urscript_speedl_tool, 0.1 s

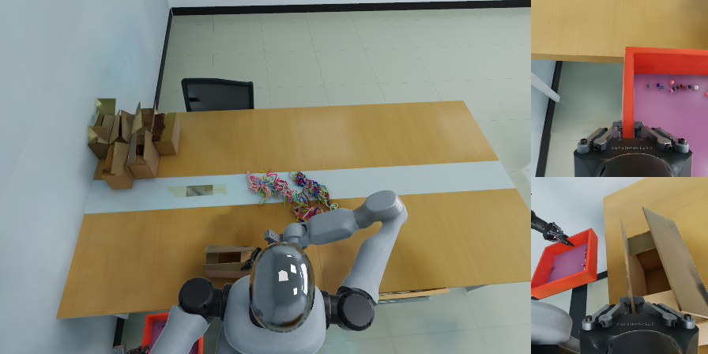R -74 1283 346, -72 65 -23, 3 36 93, 7. L -462 1413 65, 1 91 42, 99 -6 10, 14. Camera 1455, 2 85 53, 100 -2 0

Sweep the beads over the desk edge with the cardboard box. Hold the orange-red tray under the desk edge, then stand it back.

speedl(in_tool([-0.038, 0.139, -0.121, -0.09, 0.12, 0.10]), a=5) # right
rq_move(255) # right
speedl(in_tool([0.249, -0.136, -0.006, -0.01, 0.06, 0.00]), a=5) # left
rq_move(255) # left
